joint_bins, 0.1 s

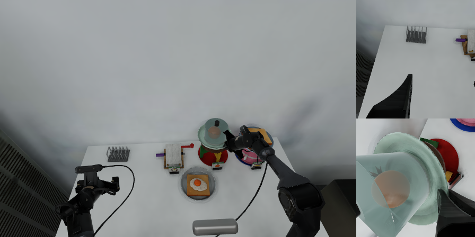R joints 9 103 -84 13 44 62, 455 -189 184, 48 25 -84, -72 -43 -54, 5. L joints 26 53 -48 -24 48 32, 265 352 262, 70 4 -71, 5 -100 -1, 96. Camera -101 59 959, 70 -2 -71, -5 -100 -2

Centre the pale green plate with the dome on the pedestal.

128 129 129 126 126 130 0 128 128 128 128 128 128 245
